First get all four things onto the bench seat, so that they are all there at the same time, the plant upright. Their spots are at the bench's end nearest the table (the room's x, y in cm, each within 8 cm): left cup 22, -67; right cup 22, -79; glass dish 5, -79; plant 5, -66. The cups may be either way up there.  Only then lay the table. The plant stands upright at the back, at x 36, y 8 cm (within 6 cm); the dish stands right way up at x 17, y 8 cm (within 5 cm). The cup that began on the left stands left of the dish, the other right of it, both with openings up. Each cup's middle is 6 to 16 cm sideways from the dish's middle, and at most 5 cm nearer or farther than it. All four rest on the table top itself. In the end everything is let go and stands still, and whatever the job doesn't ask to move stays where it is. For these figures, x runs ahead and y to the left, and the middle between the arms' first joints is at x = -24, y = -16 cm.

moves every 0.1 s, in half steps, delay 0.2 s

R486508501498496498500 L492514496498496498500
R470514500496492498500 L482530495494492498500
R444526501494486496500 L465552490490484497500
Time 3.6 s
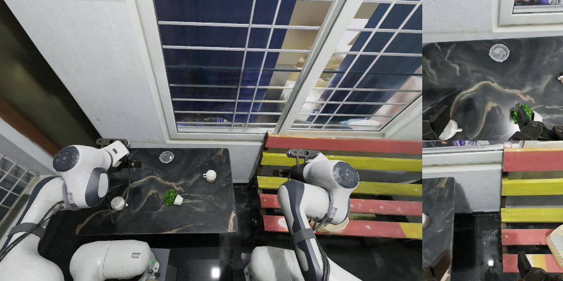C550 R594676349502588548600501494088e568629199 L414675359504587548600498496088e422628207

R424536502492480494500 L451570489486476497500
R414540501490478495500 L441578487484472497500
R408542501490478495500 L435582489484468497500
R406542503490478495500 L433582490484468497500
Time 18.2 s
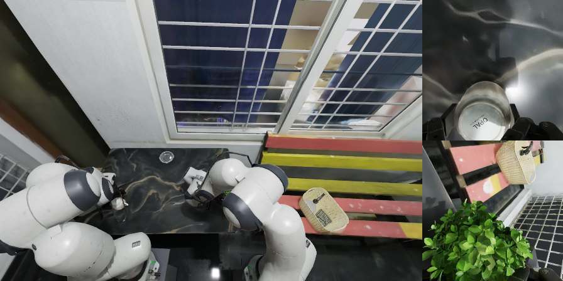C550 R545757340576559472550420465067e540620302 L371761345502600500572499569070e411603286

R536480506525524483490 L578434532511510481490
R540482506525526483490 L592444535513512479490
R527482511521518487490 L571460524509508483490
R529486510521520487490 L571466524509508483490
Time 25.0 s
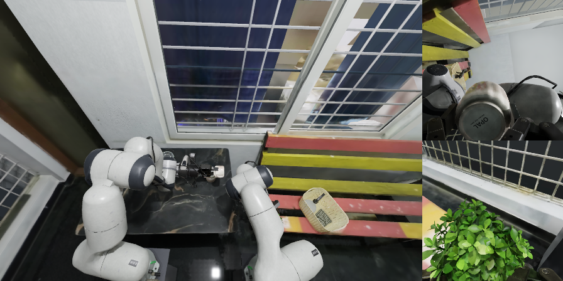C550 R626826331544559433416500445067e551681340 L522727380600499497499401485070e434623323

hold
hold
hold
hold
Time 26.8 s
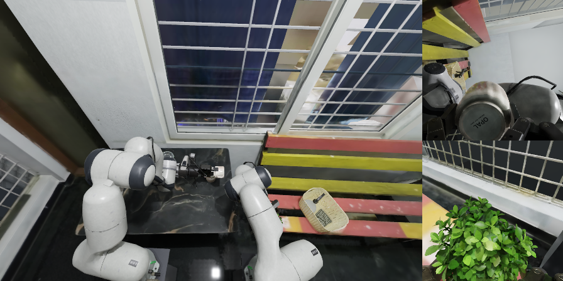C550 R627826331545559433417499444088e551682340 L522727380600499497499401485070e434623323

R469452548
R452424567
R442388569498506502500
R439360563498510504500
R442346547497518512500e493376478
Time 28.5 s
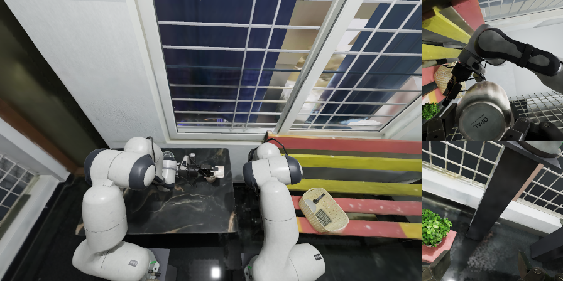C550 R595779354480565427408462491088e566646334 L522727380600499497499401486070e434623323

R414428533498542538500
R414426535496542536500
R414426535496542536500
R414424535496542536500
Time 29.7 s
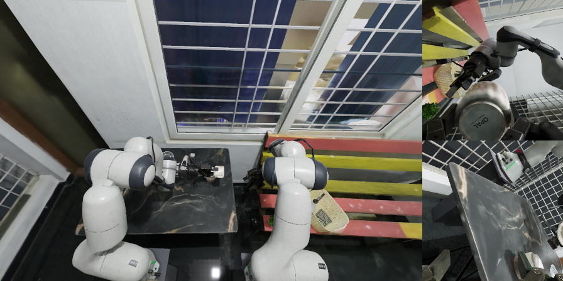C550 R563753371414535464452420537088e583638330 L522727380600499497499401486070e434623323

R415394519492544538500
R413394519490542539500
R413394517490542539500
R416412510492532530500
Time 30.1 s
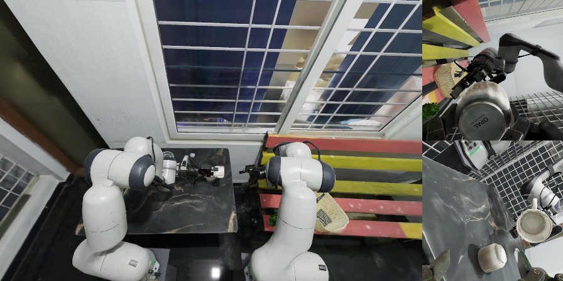C550 R552741377403519484476414545088e585633326 L522727380600499497499401486070e434623323

R424432500491522523500
R434448496491514517500
R444460497493510510500
R454468498492508508500e497476476
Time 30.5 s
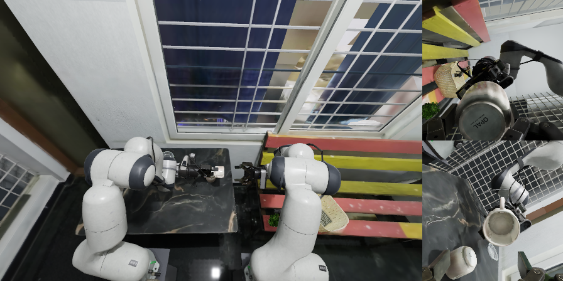C550 R541731380400504499497412547088e584628322 L522727379600499497499401486070e434623323

R458476498492506504500e495478480
R462480496492504502500
R466482496492504502500
R468482496492504502500
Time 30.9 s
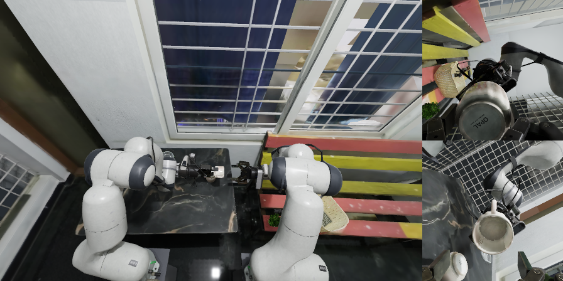C550 R537729380400501501500412547088e584627321 L522727379600499497499401486070e434623323

R468482496492504502500
R472484496492504502500
R476484495492502502500
R480484495492502502500
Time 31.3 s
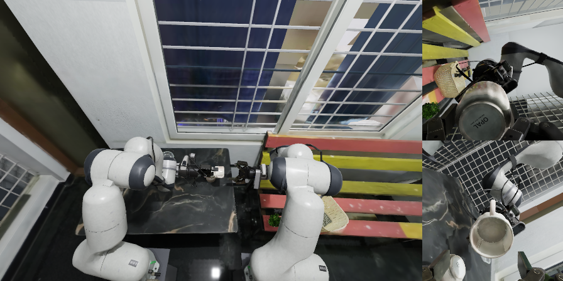C550 R534729380400501502500412547088e583626321 L522727380600499497499401486070e434623323

R482484495492502500500
R484486495492502500500
R484486495492502500500
R484486495494502500500
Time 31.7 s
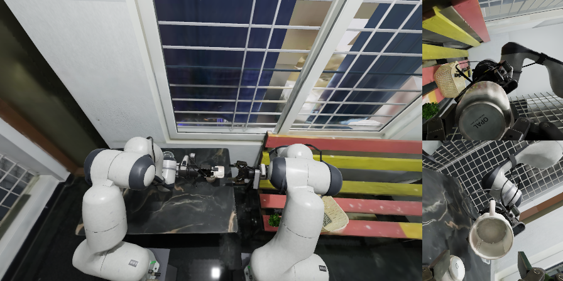C550 R533729380400500502501412548088e583626320 L522727380600499497499401486070e434623323

R488490495
R492496496
hold
hold
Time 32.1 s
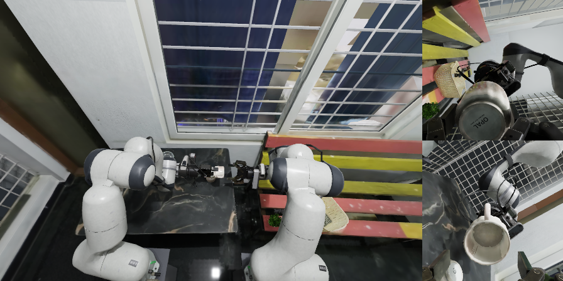C550 R531727380400500503501413550088e582624319 L522727379600499497499401486070e434623323

R502504502
R504504502
R504504502
R504504502
R504504502
R504504502
R502502502
R502502502
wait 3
R494500500
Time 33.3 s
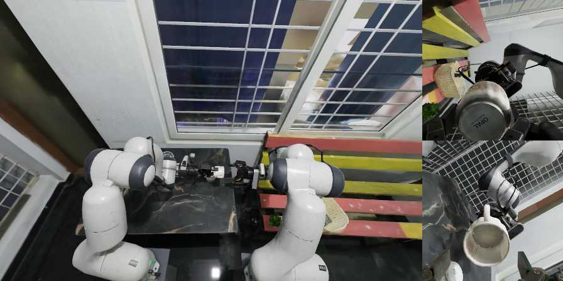C550 R531727379400501504501414550088e582624318 L522727380600499497499401486070e434623323

R486498499
R472494496
R462492494
R466492494
R466494492
R470494494
R472494494
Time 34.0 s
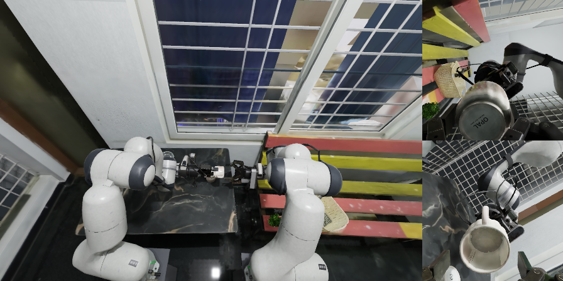C550 R527726380400500503501414550088e580624318 L522727380600499497499401486070e434623323

R472494494
R478494493
R478492493
R476492493
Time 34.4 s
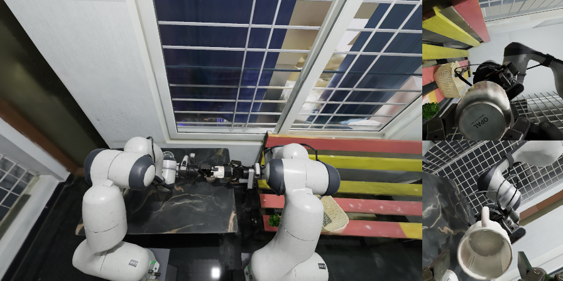C550 R524727380400500503502414550088e579624319 L522727380600499497499401486070e434623323

R478492493
R482492493
R486490493
R492490492
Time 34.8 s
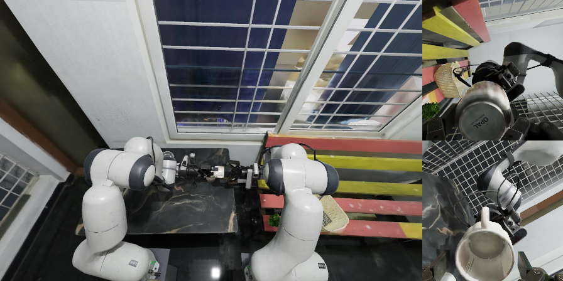C550 R522727380400500503502414550088e578624319 L522727380600499497499401486070e434623323

R492490492
R494490492
R496490494
R500492498502500500460
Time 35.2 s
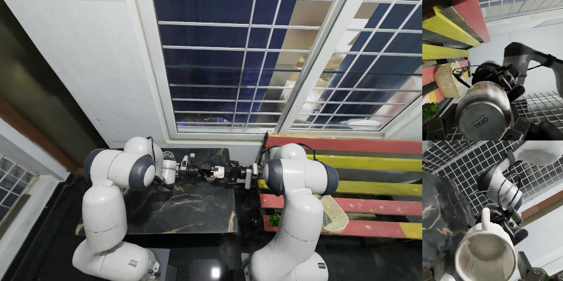C550 R521727379400500503501414551088e578623318 L522727380600499497499401486070e434623323

R502494500500500500460
R504498502500500502460
R504500502500500502460
R504502502500500502460
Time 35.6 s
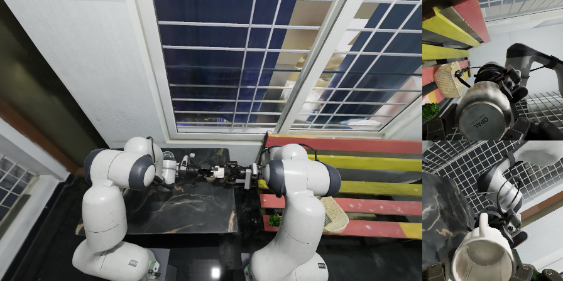C550 R520725379400501503501413550072e578622317 L522726380600499497499401486070e434623323

R504502502500500502460
R504502502
R504502502
R504500502
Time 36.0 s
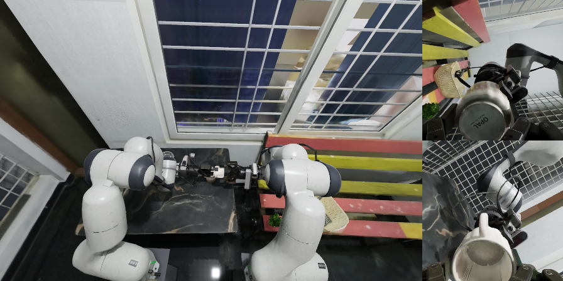C550 R520725379400501503501413550072e578622317 L522726380600499497499401486070e434623323

R504500502
R504500502
R504500502
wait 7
L500500500500500500518
L500500500500500500518
L500500500500500500518
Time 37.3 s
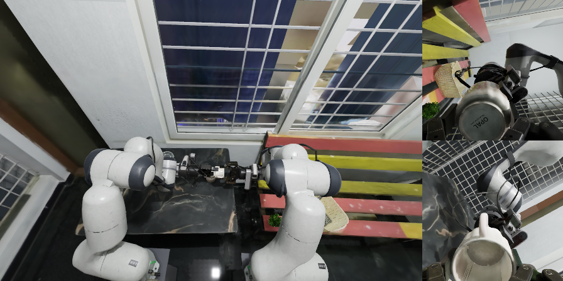C550 R520726379400500503502413550072e578622317 L522727380600500497499401486070e434623323

L500500500500500500515
R496504498
R488506493
R485506491
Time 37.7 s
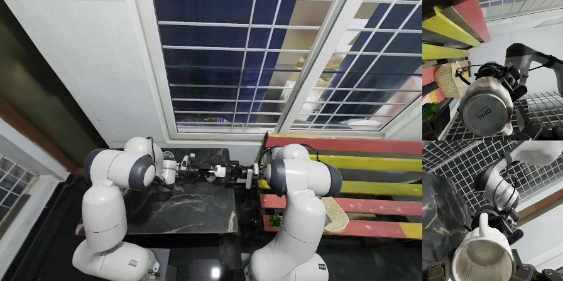C550 R522725380400499505503413549072e579622317 L522727379600500497499401486087e434623323

R485504491
R488504493
R492504494
R498504498
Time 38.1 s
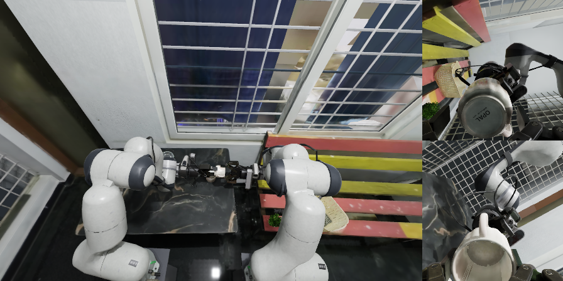C550 R521725379400499503503413550072e579622317 L522727379600500497499401486087e434623323

R502504500
R520504501 L482500501
R536504500 L466500502
R562514499504496494490 L444502501502504502500
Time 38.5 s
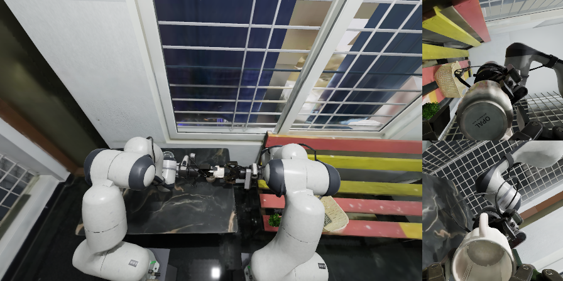C550 R520725379400499503502413550072e578623317 L522727380600500497499401486087e434623323

R582522498510490491490 L426502502504506504500
R574518502510490493490 L436498501504506504500
R572530504518486491490 L454500504511510509500
R570544500525478489490 L474504501517518515500
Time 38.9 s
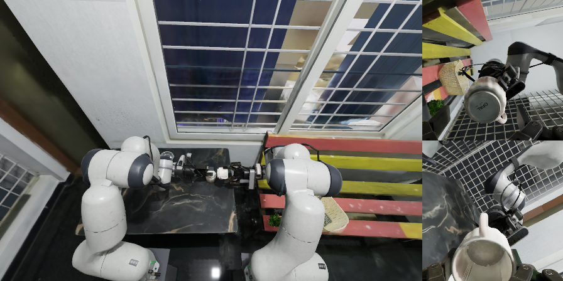C550 R528728378400505500496413549072e580623318 L514728380600502496501401485087e432622323

R554542499524480491490 L490504503517518515500
R558548501525476489490 L501512510523520521500
R562554501527474487490 L505520512527522525500
R554544499525476489490 L509520512523520523500
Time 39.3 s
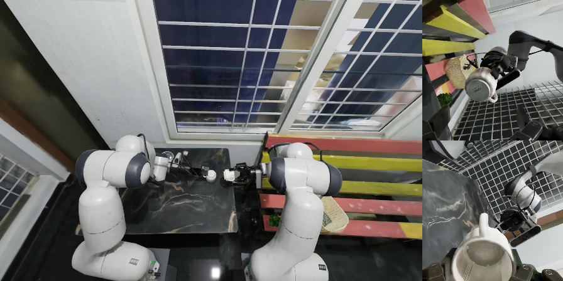C550 R537734378401513492485410541072e582626320 L509728380599507489505402479087e430621322

R560548503527476487490 L509522514525522525500
R566554502529472482490 L509524514527524527500
R556546503525478487490 L507522512523520523500
R562548505527476485490 L507520514525522525500
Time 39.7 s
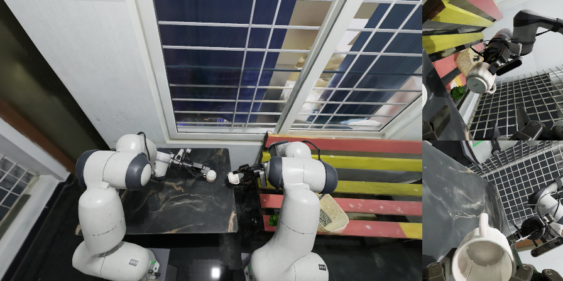C550 R545741377404523482473408528072e583629324 L509730381596519481513406468087e432620321

R568554502529472482490 L505522514529526526500
R554544501525478485490 L505518514523520523500
R558546503527476485490 L507518518527522525500
R564550501529472480490 L505520516529524526500
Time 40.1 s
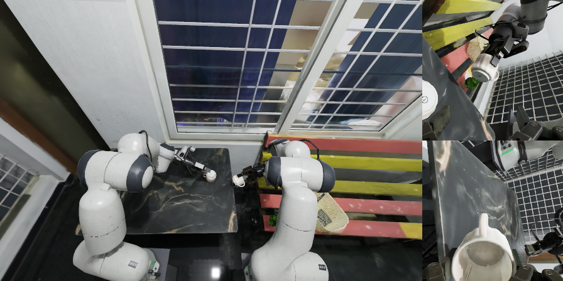C550 R554748377410535474461409513072e583632326 L510732381591533473519412456087e434619320

R552540501523476485490 L505518514523520521500
R556544501527474483490 L505516516525522523500
R562548501529470480490 L503518518527524527500
R574558498535466476490 L503522520532528532500
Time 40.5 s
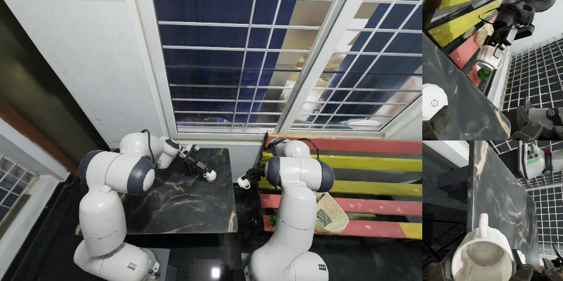C550 R563754377417546469452412498072e583633326 L510734382583546469523421444087e436618318

R580560500535464474490 L507520522534530532500
R582560500535462474490 L509518522534530534500
R582560498535462474490 L509518522532530534500
R582560496535460474490 L507518522532530534500
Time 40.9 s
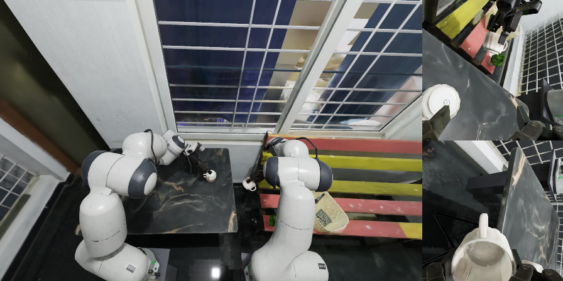C550 R575763377431563465442423474072e582633327 L509737384568565466524436427087e439617315

R582560494535460474490 L507518524532528534500
R581560488535462474490e489488491 L507518524532528534500
R581560484535462474490e491484488 L507518524532528534500
R555540481525472483490 L509512520521518523500
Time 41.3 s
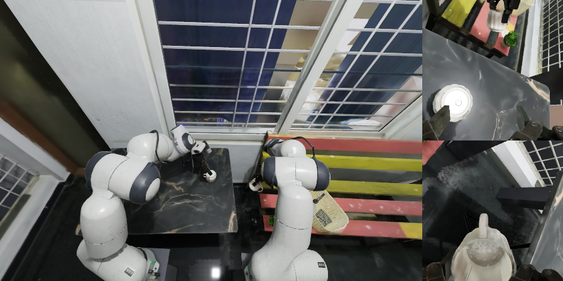C550 R588772379448579466438438451072e580633327 L509740386550580468521453414087e443617313

R551538479523472483490 L509512520521518523500
R555538483525470481490 L503514522523520527500
R541528484521474485490 L503512520519516521500
R547534481523472483490 L509510520521516523500
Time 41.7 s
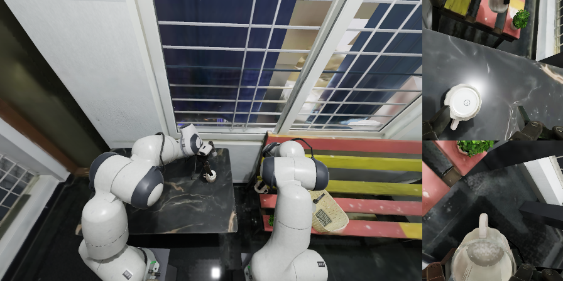C550 R598779378460587470439451437072e579633327 L510742387538588473515465408087e446616311

R555540481525470481490 L509514520525520525500
R547532481521474485490 L507512518521516521500
R549540479521472483490 L511514515523516521500
R553548481523470481490 L507518516523518525500
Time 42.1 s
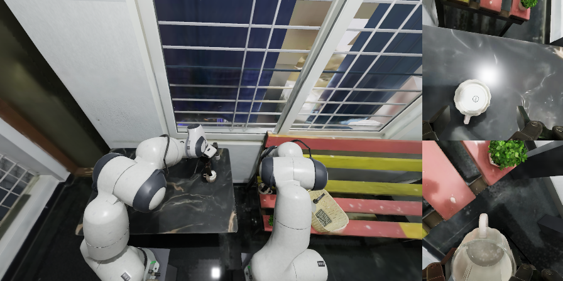C550 R607786378474594478444467424072e578633327 L510743389523595481508478403087e448616309

R545546486521474483490 L505518514521516521500
R541558484519476485490 L507522512521516521500
R541568488521476485490 L507528514521516521500
R542570490521478487490 L505530514519514521500
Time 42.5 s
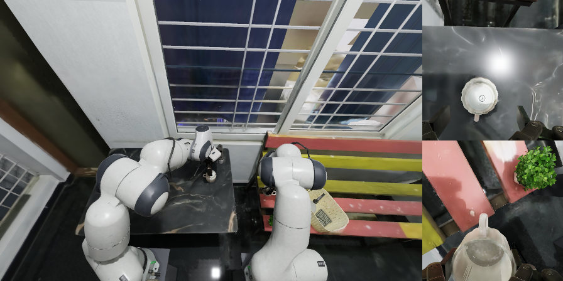C550 R614791378486598484451479415072e578635328 L510744390513598488501488401087e451616307

R539580488519480489490 L507532514517512515500
R537588488518482491490 L509532514513508513500
R536592490516484491490 L507532514511506511500
R524570495512488495490 L505526514508504508500
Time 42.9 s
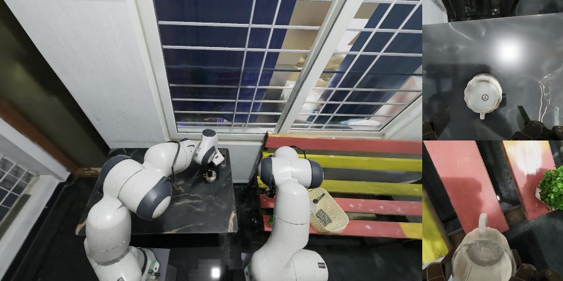C550 R621801377496600493459491409072e580640331 L510747390504600496493496400087e453616306

R516568501508492498490 L507522514506502506500
R510562505508496500490 L507518512506500504500
R507560510508496502490 L507514512
R504558506506496502490 L509514510
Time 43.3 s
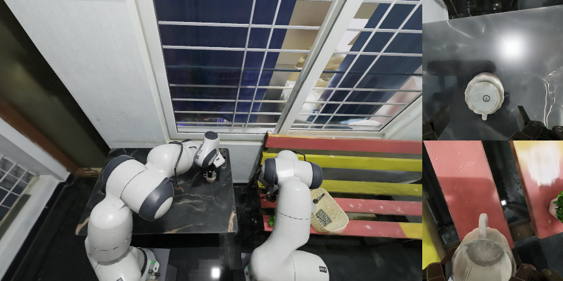C550 R624812375500600497464497407072e586648335 L510748391501600498491498400087e454617306

R506552504 L508514508
R506540504 L508514508
R504532504 L506510506
R500526504 L504506506
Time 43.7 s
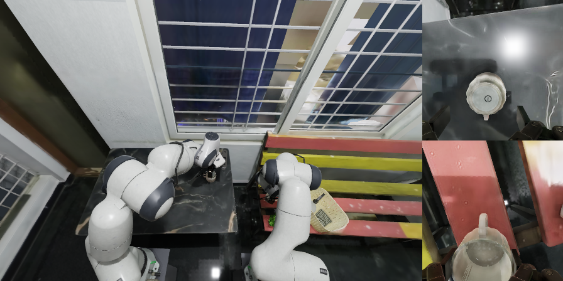C550 R625820376500600498466498406072e589654337 L510749391501600500491500400087e455617306

R500524504 L502500506
R500524502 L502496506
R500526502 L502496506
R500524500 L500498502
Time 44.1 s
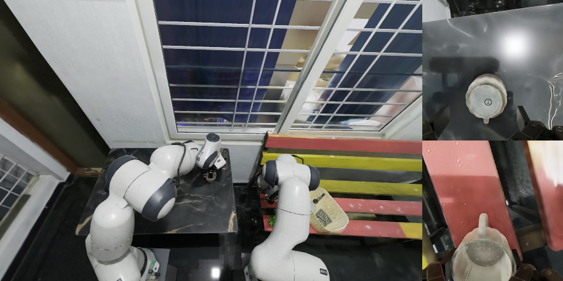C550 R625823376500600498466498406072e590658338 L510751392500600500491500400087e456618307

R500518500 L500500500
R502514500
R502508500
R500506500
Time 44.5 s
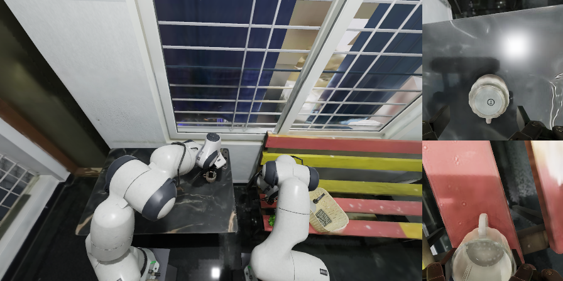C550 R625826376500600498466498406072e590660339 L511750392500600501491501400087e456618307

R500504500
R500504498
R500504498
hold
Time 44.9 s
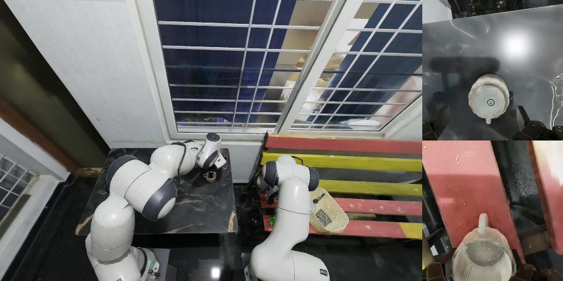C550 R625826376500600499466499406072e591660339 L511750392500600501491501400087e456618307

hold
hold
hold
hold
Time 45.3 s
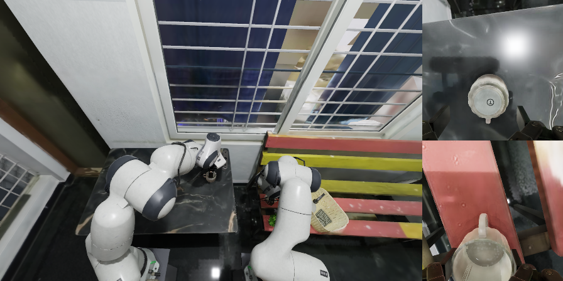C550 R626827376499600500466499406072e593660338 L511750392500600500491500400087e456618307

hold
hold
hold
R500500500500500498517
R500500500500500498517
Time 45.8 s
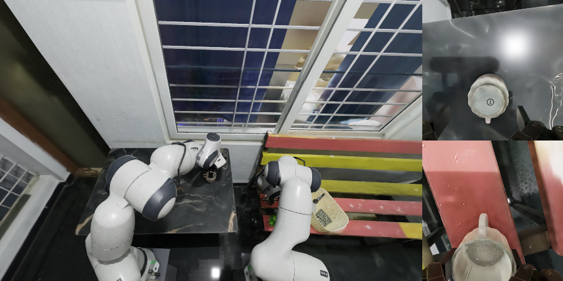C550 R625827376499600500466499406072e593661338 L511750392500600500491500400087e456618307

R500500500500500498517
R498500498500500500510
hold
hold
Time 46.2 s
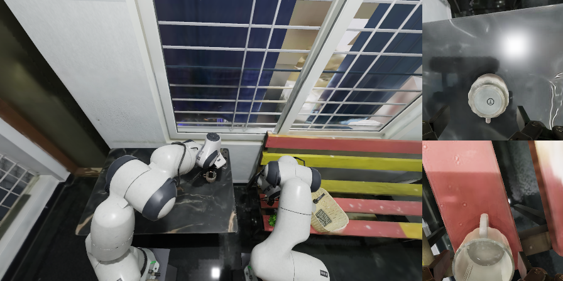C550 R626827376500600500466500406088e593660338 L510750392500600500491500400087e456618307

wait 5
R500484498 L500506498
R500470498 L500512496
R500440498 L500522494
R500410498 L500532494
R500400494 L498534494
R495392486 L500534498
R491398480 L500532500
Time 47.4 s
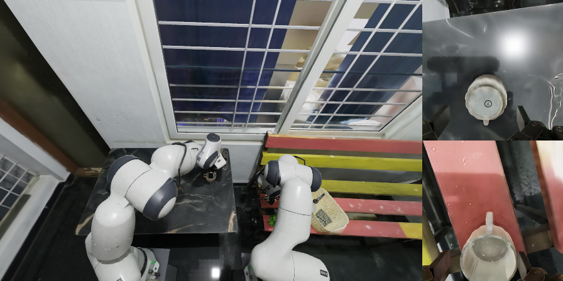C550 R626822378501600501467501406088e592657337 L511752391499600499491499400087e457619307

R491410476494502504500 L502528502
R491422476494504502500 L502526502
R493440476494504502500 L502520502
R493450476494504502500 L502522502
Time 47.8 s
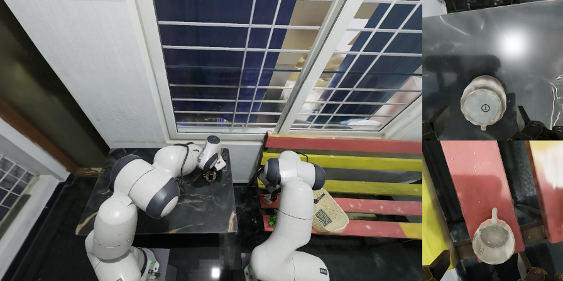C550 R626809379501600502468502405088e588647334 L510756391499600499491499400087e458621309

R493458478494504502500 L502524502
R495460478494504502500 L502526502
R495460480494504502500 L502526502
R495464482494502502500 L502524502
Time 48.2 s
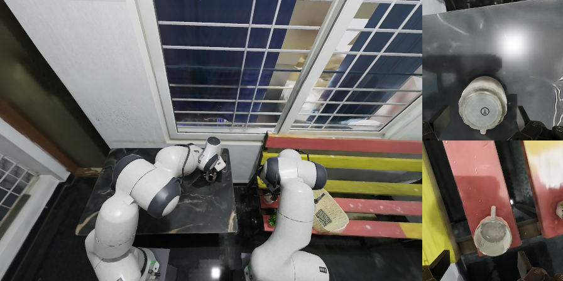C550 R626805379501600502467502406088e586643332 L510758391499600499491499400087e458621310

R495468482494502502500 L502524502
R495474482494502502500 L502524502
R497478482494504502500 L502520502
R497482482494504502500 L504516502
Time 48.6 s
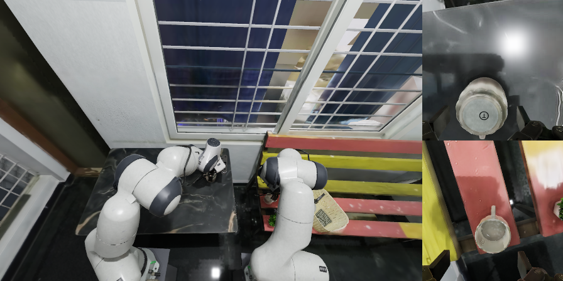C550 R626803378501600502467502406088e585641331 L510761391498600499491499400087e459622310

R497482482494502502500 L504510502
R497482486 L504508504
R495484490 L504506504
R496490496 L504506504
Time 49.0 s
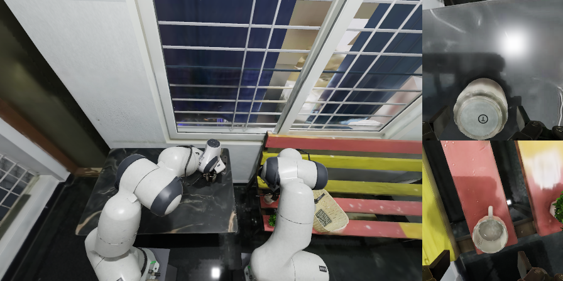C550 R626802377500600500467501406088e585640331 L510762391498600499491499400087e460623311

R498496498 L502506502
L500506498500498498460
R502506502 L500504496500498498460
R504506502 L500502496498500498460
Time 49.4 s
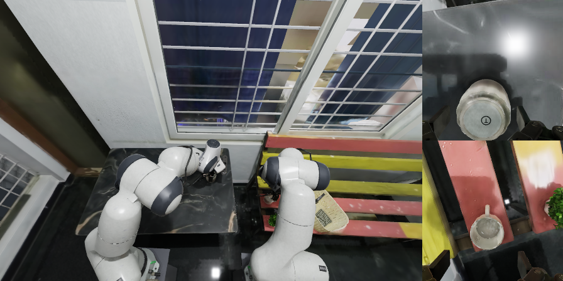C550 R625800376500600500466500406088e584638329 L510763392499600500491500400087e460623311

R504506504 L500500498500500498460
R504506504 L500498498500500500460
R504506504 L500500496500502500460
R504506504 L500500496500502500460
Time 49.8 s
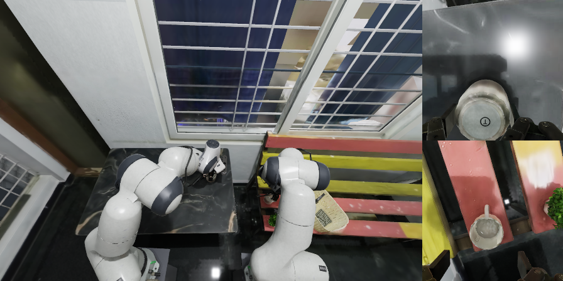C550 R625800376500600500466500406088e584638329 L510763392500600500492500400070e460624311

R504506504
R504506504
R502506504
R502506504
R502504506
R502502506
R502502506
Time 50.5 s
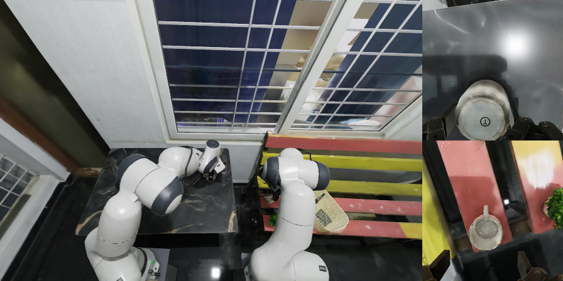C550 R625800376500600499466499406088e584638330 L511763392500600500492500400070e460624311

hold
hold
hold
hold
